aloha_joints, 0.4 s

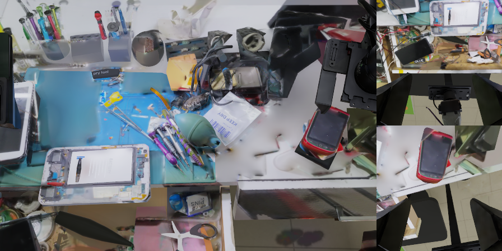R joints -2 95 88 -58 5 12, 364 -254 188, 41 -11 -91, -26 -97 0, 87. L joints 11 85 110 -88 5 9, 268 273 323, 47 1 -88, 0 -100 -1, 87. Camera -5 -1 721, 54 3 -84, 0 -100 -3
[0.191, 1.475, 1.919, -1.535, 0.079, 0.164, 1.00, -0.040, 1.663, 1.538, -1.017, 0.088, 0.201, 1.00]

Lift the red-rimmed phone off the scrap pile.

[0.191, 1.475, 1.919, -1.535, 0.079, 0.164, 1.00, -0.002, 1.774, 1.480, -0.839, 0.177, 0.355, 1.00]
